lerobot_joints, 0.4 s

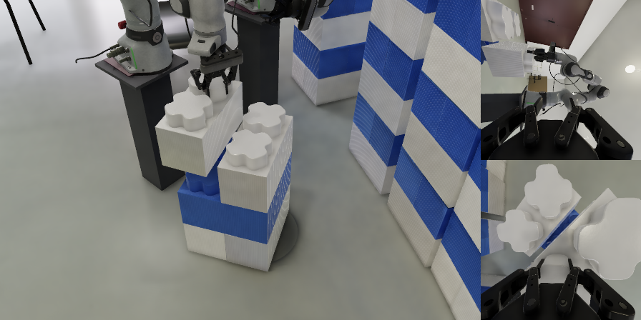R joints 7 0 -6 -168 9 167 14, 326 -307 579, -1 3 -100, -40 -92 -2, 55. L joints 2 46 8 -154 -72 71 106, 186 76 681, -1 -95 31, 9 31 95, 64. Camera 1208 -1091 1353, -53 52 -67, 72 69 -4
{"right_j1.pos": 6.6, "right_j2.pos": -0.2, "right_j3.pos": -6.5, "right_j4.pos": -168.3, "right_j5.pos": 8.9, "right_j6.pos": 167.4, "right_j7.pos": 14.3, "right_grip.pos": 62, "left_j1.pos": 2.4, "left_j2.pos": 45.6, "left_j3.pos": 8.4, "left_j4.pos": -154.4, "left_j5.pos": -72.2, "left_j6.pos": 70.7, "left_j7.pos": 106.2, "left_grip.pos": 72}

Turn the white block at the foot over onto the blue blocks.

{"right_j1.pos": 6.8, "right_j2.pos": 8.2, "right_j3.pos": -3.9, "right_j4.pos": -166.3, "right_j5.pos": 7.5, "right_j6.pos": 175.9, "right_j7.pos": 15.7, "right_grip.pos": 16, "left_j1.pos": 2.3, "left_j2.pos": 45.9, "left_j3.pos": 8.1, "left_j4.pos": -154.7, "left_j5.pos": -71.6, "left_j6.pos": 70.9, "left_j7.pos": 107.6, "left_grip.pos": 73}
